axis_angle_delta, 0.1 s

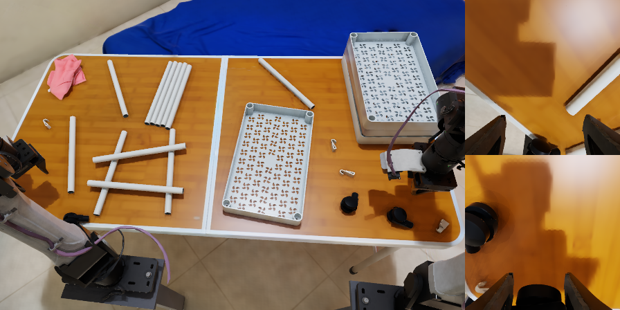R 256 -348 69, -5 1 -100, 100 -1 -5, 37. L 178 549 81, -2 -3 -100, 82 -57 0, 58. Camera -78 0 731, 49 10 -87, 11 -99 -5

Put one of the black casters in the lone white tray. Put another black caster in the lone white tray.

right position: 2.9 3.5 0.8; rotation: 0.04 -0.27 -0.96 5.8; gripper: 0.0
left position: -1.6 -2.2 1.3; rotation: 0.01 -0.01 1.00 8.9; gripper: 6.2
